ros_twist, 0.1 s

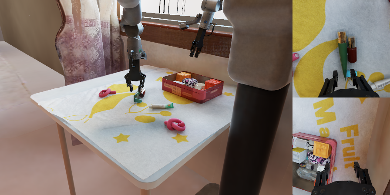R 468 -310 142, 10 26 -96, 20 -95 -23, 56. L 471 90 46, -1 0 -100, -81 -59 1, 30. Camera -225 623 384, 70 -60 -40, -65 -76 0

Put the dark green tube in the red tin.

right_twist: {linear: {x: 0.000, y: 0.000, z: 0.000}, angular: {x: 0.00, y: 0.00, z: 0.00}}
right_gripper: {position: 0.056}
left_twist: {linear: {x: 0.003, y: -0.001, z: -0.037}, angular: {x: -0.01, y: -0.01, z: 0.03}}
left_gripper: {position: 0.030}
